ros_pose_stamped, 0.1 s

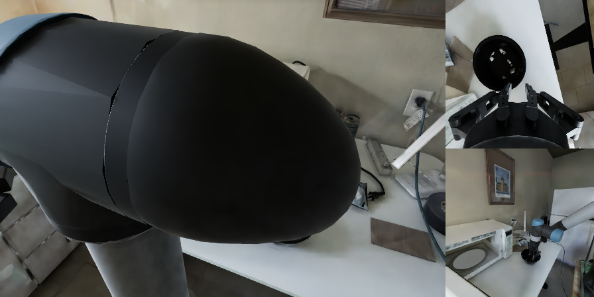R 410 88 123, 10 -6 -99, -92 39 -11, 34. Camera -129 -6 728, 75 28 -60, 35 -94 1
pose: {position: {x: 0.4099, y: 0.0882, z: 0.1231}, orientation: {x: -0.552, y: 0.832, z: -0.053, w: 0.022}}
gripper: {position: 0.0342}

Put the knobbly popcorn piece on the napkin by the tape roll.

pose: {position: {x: 0.4208, y: 0.0634, z: 0.1103}, orientation: {x: -0.662, y: 0.748, z: -0.037, w: 0.006}}
gripper: {position: 0.0340}
